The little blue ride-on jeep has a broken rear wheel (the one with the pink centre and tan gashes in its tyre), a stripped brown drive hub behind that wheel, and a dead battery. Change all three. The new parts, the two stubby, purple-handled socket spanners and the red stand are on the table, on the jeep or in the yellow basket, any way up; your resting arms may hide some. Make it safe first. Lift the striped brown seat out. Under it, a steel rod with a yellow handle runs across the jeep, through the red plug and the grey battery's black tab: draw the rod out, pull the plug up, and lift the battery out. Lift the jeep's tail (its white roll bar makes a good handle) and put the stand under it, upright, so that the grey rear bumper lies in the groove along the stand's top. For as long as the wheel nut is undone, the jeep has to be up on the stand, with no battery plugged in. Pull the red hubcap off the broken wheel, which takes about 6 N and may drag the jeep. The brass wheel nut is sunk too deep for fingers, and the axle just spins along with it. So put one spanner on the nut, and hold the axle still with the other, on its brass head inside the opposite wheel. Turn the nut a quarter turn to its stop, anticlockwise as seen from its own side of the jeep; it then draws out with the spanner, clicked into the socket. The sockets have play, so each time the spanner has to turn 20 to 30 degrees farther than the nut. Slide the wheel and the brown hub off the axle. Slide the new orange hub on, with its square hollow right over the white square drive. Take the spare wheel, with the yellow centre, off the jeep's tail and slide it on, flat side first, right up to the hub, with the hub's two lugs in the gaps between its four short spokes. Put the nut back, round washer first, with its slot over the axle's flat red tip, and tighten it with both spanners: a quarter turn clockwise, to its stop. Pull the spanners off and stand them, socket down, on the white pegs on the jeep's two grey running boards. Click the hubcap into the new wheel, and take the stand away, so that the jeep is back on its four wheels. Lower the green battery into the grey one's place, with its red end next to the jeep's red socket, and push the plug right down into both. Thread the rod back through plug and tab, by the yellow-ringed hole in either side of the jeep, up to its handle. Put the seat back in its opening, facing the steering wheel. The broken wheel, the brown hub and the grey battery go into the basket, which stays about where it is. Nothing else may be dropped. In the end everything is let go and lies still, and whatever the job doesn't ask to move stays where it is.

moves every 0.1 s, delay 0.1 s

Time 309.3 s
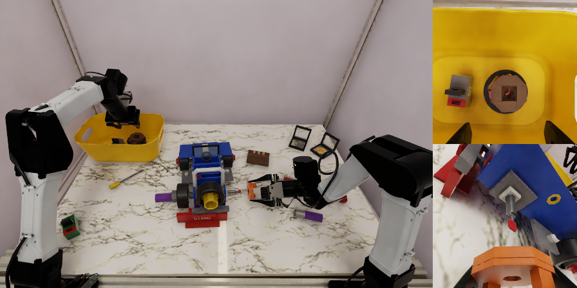C540 R529647367405529513491435576058 L413624425499590545600499504070

R494492495501498503490 L500502499
R495493495501498503490
R495493496501498503490
R495493496501498503490
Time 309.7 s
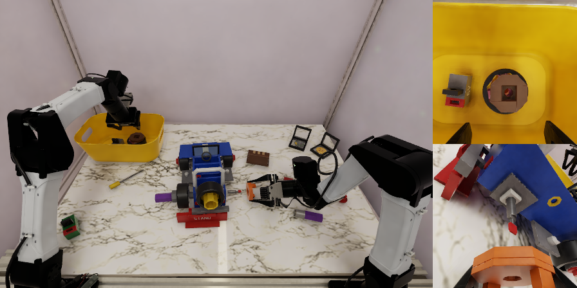C540 R528647367405529513491435576058 L413625425499590544600499504070

R495493496500498503490
R495493496500498503490
R495493496500498503490
R495492496501498503490
R495493496501498503490
R495493496
R496494495
R496495495
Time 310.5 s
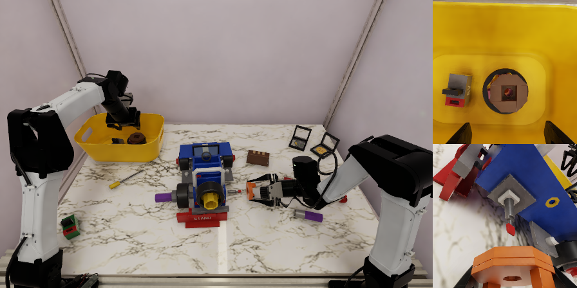C540 R528647368405528514492435575058 L413625425499590544600499504070

R496495495
R496495495
R496495495
R496495495
R496495495
R497496495
R498497496
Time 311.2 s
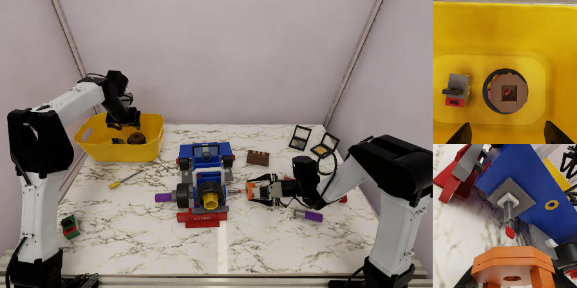C540 R527646367405527513492435575058 L413625425499590544600499504070

R499498497
R500498498
R500499498
hold
